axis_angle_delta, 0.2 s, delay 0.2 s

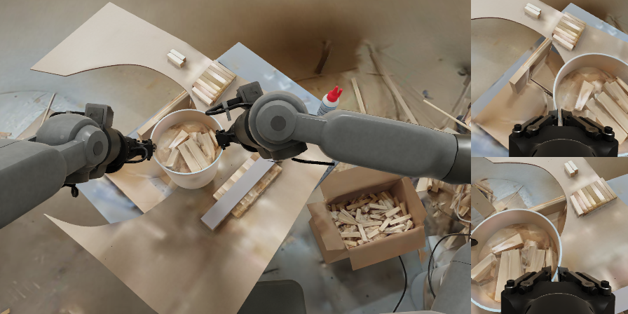R 524 31 248, 40 32 -86, 42 -90 -14, 12. L 508 192 253, 47 -23 -85, -23 -96 13, 8. Camera 116 24 961, 45 -3 -89, -6 -100 0

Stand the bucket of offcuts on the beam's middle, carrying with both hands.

right position: -0.4 -2.5 0.5; rotation: 0.05 -0.97 -0.22 0.8; gripper: 0.0
left position: -0.5 -2.4 0.2; rotation: -0.41 -0.89 0.21 0.5; gripper: 0.0
